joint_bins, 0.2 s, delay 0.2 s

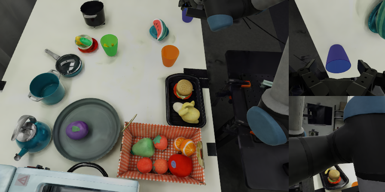R joints -247 -65 122 -177 -101 -152, 320 -515 117, 2 -52 -86, 99 -10 9, 85. Camera 499 274 750, 2 -46 -89, -100 -7 1

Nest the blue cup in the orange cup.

128 131 127 123 126 125 255
